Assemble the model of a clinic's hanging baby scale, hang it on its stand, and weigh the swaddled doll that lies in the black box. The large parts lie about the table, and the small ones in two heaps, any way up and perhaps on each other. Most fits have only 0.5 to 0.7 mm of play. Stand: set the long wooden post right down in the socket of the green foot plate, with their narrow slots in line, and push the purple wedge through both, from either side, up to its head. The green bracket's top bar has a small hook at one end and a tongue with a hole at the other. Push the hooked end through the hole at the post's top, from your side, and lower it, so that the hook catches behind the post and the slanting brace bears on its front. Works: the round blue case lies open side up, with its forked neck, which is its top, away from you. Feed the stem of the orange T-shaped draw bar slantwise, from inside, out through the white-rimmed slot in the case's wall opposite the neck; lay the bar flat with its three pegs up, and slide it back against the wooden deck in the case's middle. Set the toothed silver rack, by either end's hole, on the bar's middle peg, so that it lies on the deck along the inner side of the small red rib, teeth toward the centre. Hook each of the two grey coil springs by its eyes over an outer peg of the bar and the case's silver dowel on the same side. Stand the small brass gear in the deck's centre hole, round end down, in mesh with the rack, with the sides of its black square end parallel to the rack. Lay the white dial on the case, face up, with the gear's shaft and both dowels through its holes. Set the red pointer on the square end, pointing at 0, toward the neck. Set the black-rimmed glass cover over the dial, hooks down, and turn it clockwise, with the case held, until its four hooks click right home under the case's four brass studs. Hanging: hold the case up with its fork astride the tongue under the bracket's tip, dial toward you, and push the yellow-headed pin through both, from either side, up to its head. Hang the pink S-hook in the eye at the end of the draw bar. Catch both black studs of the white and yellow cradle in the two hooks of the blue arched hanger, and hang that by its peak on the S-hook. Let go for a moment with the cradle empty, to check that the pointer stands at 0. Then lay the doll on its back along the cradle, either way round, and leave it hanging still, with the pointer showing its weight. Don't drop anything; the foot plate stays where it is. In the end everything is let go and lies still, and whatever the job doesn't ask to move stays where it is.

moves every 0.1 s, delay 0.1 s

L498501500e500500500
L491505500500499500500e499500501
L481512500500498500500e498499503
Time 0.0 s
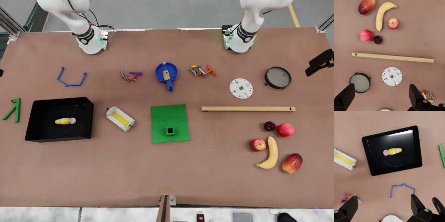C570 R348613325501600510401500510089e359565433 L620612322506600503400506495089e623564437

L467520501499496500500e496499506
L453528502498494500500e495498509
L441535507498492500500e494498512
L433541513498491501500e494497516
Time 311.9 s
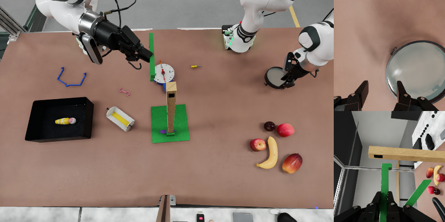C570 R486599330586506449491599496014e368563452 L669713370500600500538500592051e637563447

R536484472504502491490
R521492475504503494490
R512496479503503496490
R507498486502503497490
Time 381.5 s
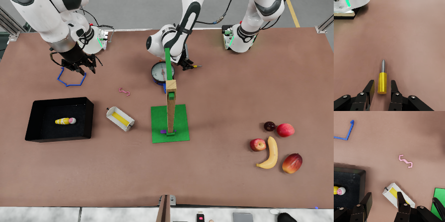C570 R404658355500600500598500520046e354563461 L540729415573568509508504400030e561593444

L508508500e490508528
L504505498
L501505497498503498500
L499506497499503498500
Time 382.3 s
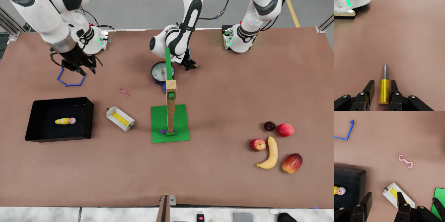C570 R404658355500600500598500520046e354563461 L544731416573568510510504401030e560593451

L495504498
L496502498
L497500498
L499498498
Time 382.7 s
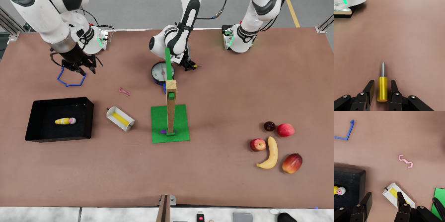C570 R404658355500600500598500520046e354563461 L543732415574567507507502400030e558595454

L500497500
L501497501
L502498502
L502498502
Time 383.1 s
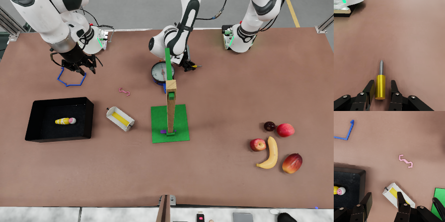C570 R404658355500600500598500520046e354563461 L542732414574567507507502400030e558595454

L502498502
L501498502
L501498501
hold
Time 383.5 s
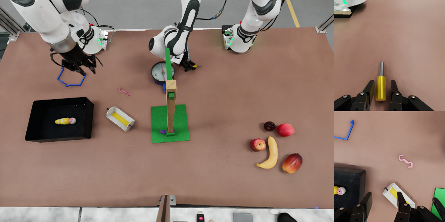C570 R404658355500600500598500520046e354563461 L543732415574567507507502400030e558595454

hold
L500498502
L500498503
L500498503e500500509
L500498503e500500509
L500498501
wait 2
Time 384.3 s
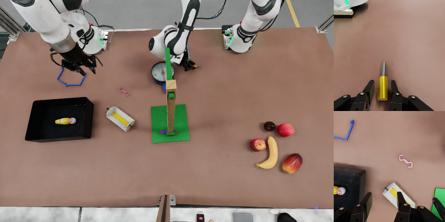C570 R404658355500600500598500520046e354563461 L542732415574567509508504400030e558595454

hold
L502501500
L502501500
L502502500
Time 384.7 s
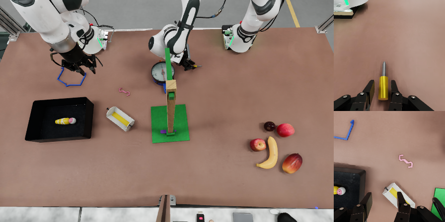C570 R404658355500600500598500520046e354563461 L542731416574567508508503400030e558595456

L501502499
L501502499
L500502499
L499502499
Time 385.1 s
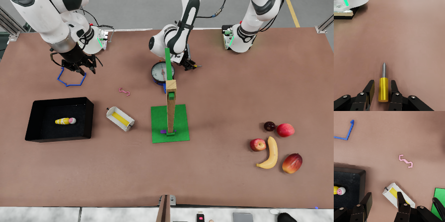C570 R404658355500600500598500520046e354563461 L543731415574567507507503400030e558595456

hold
hold
hold
L498501499
L498501499
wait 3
L499500500500500500470
L499500500500500500470
L500500500500500500472
L500500500500500500485
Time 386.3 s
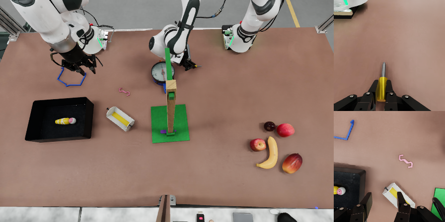C570 R404658355500600500598500520046e354563461 L543731415574567507507503400015e558595456

L500500500500500500485
L500500500500500500485
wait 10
R501499503500504500500 L500497500
R502497506500507500500 L500494500
R504493514500515500500 L499485499501501501490e505493510
R505489522500522500500e486503516 L499475498503502502490e510487512
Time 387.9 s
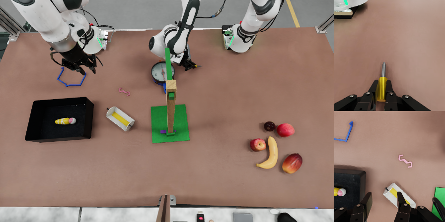C570 R405657356500600500599500516046e353563462 L543731415574567507507503400015e558595456

R507484533499531499500e482505526 L499460495508505506490
R508481541499537499500 L500447495513508509490
R509479549499542499500 L501435493520512515490
R510479554499544499500 L504427490526516519490
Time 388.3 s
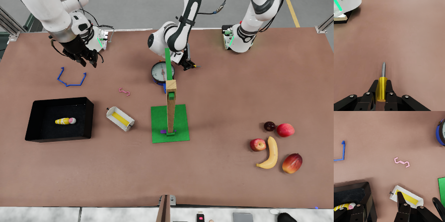C570 R407652364499600501599501485046e350564468 L540724411570571507500510400015e562591457

R511480554499545498500 L507423484528520523490
R512482554499546497500 L509423480529522525490
R515483549500546496500 L510426476528525527490
R517485545500547496500 L509430474526526528490
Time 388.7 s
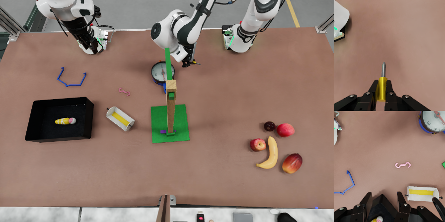C570 R410645379496600499582502442046e347567479 L537705405555582516476534409015e577577451

R522487537500547496500e501510526 L508433472523528528490
R526490530500547496500e505506518 L507435471520529529490
R534494521501546495500 L506437469517530529490
R541497514501546495500 L504438468516531529490
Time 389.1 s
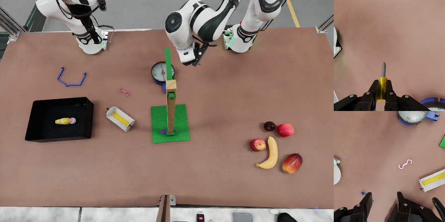C570 R415641390496600497545500411046e347570488 L535687394534591525441541430015e595568444

R550502504502546495500 L501438466514531530490
R559506495502546496500 L497438466513530531490
R571515485502546495500 L495438465511530532490
R580524477503546495500 L494439464509530533490
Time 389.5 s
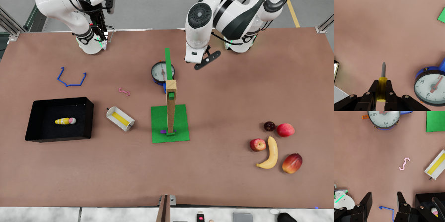C570 R426641394496600496499495400046e353569488 L535670382513595530412525459015e607565440

R587535472504545495500e548478428 L494440463506530533490
R591542470505544494500e548480415 L494441463504530533490
R592551470506542494500 L494442463502530533490
R589557469505540494500 L493443463500530534490
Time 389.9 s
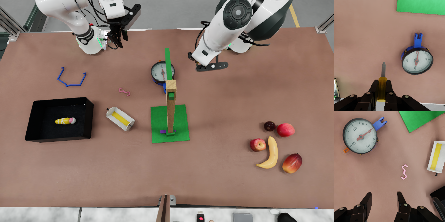C570 R447651389496600495454494411046e365565475 L532654369489593535401492490015e611565438

R582565469504538496500 L493446460497529533490
R578570470504536496500 L493450458494528533490
R572576474504534496500 L492453458491527532490
R568581476504532496500 L492455459489526532490
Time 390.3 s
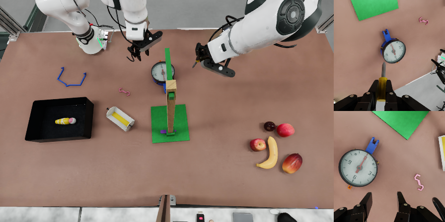C570 R468669382497600495424494436046e376564451 L530637358465585539413455519015e611566436

R561587479505529496500 L492455461487525532490
R557592484505527496500 L493455462486524532490
R549595487504524497500 L494456464483523532490
R542595488503521497500 L495457466482522532490
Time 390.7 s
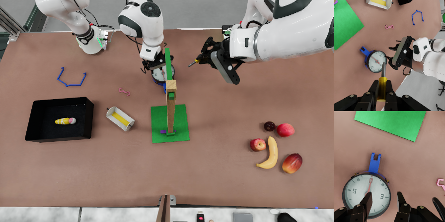C570 R482692378498600497408497461046e386572426 L527623346445574539442433546015e606568431

R534584490502517498500 L495460470481520531490
R528573491502514498500 L494461474480519530490
R521552491501509499500 L490468479483515526490
R516535492500506499500 L487473484485512522490
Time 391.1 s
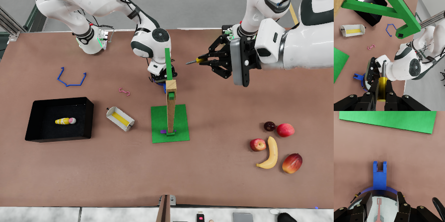C570 R490716376499600500403499476046e396584413 L525611337429560537477431569015e604570426

R511521493500504499500 L484482490490509514490
R508512494 L483488494494506509490
R506509495 L486492498497504504490e498505490
R505509495 L489495499499503502490
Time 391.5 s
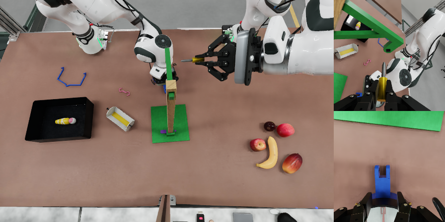C570 R492720375499600500402499480046e399588410 L521606333423553536493437578015e603572423

R505509496 L495496498
R505509497 L499496497
R504508498 L501497497
R503506499 L501497498
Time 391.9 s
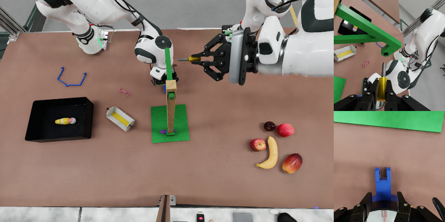C570 R492722375499600500402499481046e400589410 L518606333423552538496438578015e602573421

R502503499 L501497498
L500497498
R500498500 L501497498
R499497500 L500498499
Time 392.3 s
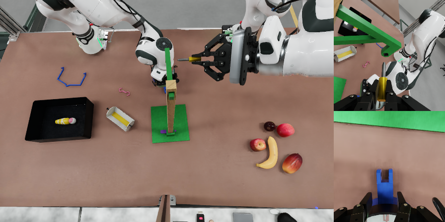C570 R493723374500600500402500481046e400590409 L518605333423552537496438578015e602573421

R498498501
R498498501
R498498501
R498498501
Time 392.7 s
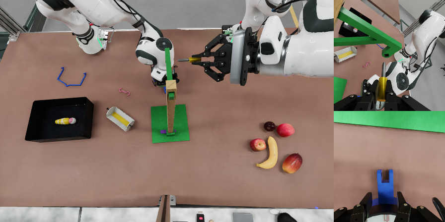C570 R493723374500600500402500481046e400590409 L518605332423552537496438579015e602573421

R498498501
R498498501
R498498501
R498498501
R498498501
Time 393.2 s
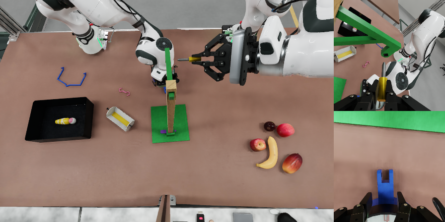C570 R493723374500600500402500481046e400590409 L518605333423552538496438578015e602573421

R498499501
R498499502
R497500502
R497500502
R497500502
R498500501
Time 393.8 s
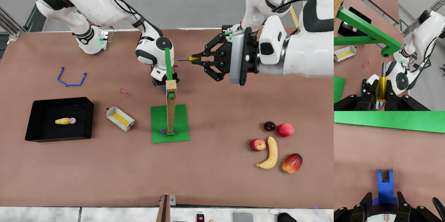C570 R493723374500600500402500481046e400590409 L518605333423552538496437578015e602573421

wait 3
R500504499
R500507499
R500514498
R501521496
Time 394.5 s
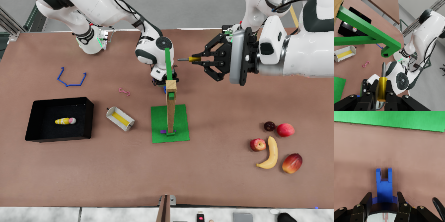C570 R493723375499600500402499481046e400590409 L518605333423552538496437578015e602573421

R503525496
R506526496
R508523497
R509518497
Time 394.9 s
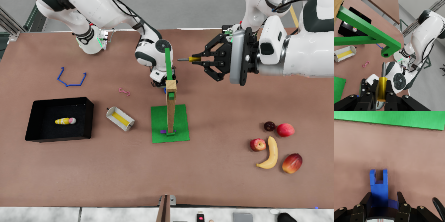C570 R491727374498600500402498481046e401591408 L518605333423552538496437578015e602573421

R509517497
R509517497
R509517497
R509517497
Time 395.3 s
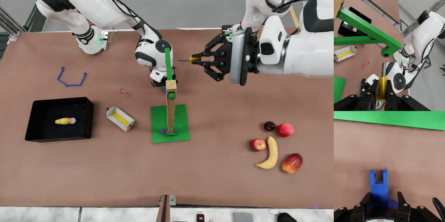C570 R491727374498600500402498481046e401591409 L518605333423552538496437578015e602573421

R509517497
R509517497
R508517497
R508517497
R508517497
R508517497
R508517497
R508517497
R508515498
R507512498
R506508498
R504504499
R504500499500501499500
R504495499
R505491499
R506487499
R506487499
R507489500
R507493502
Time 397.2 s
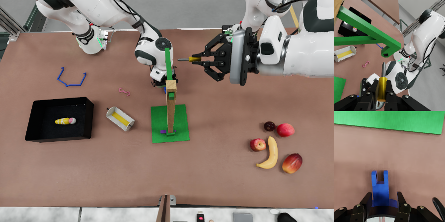C570 R492724373499600498402498481046e400590409 L518605333423552538496437578015e602573421

R506497502
R506499503
R506500502
R506500502
R506500502
R506500502
R506500502
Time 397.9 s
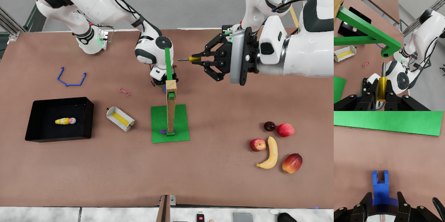C570 R492722373498600498402498481046e400589410 L518605333423552538496438578015e602573421

R505501502
R504502501
R503503500
R502504500
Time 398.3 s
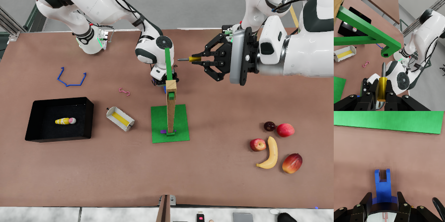C570 R493721374499600499402499482046e400589410 L518605333423552538496438578015e602573421

R502503500
R501502500
hold
hold
